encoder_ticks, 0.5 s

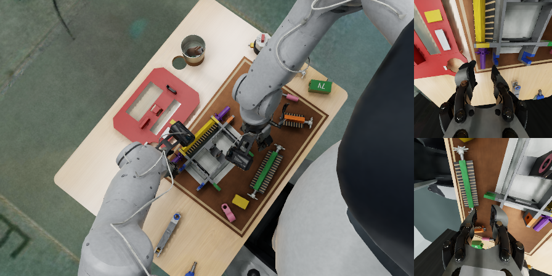R joints -5 -65 -50 -93 -18 -16 28, 204 -107 88, -30 22 -93, 95 5 -30, 29. L joints 7 -83 52 -61 24 -24 -13, 375 83 70, -5 -22 -97, -99 13 2, 30. Camera 224 105 1109, 10 -14 -98, -80 -60 0
1995,1306,1478,989,1845,1863,2365,29,2132,1105,2634,1355,2320,1774,1896,30

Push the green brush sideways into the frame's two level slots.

1921,1245,1480,1025,1852,1851,2361,30,2153,1078,2599,1376,2319,1779,1952,30
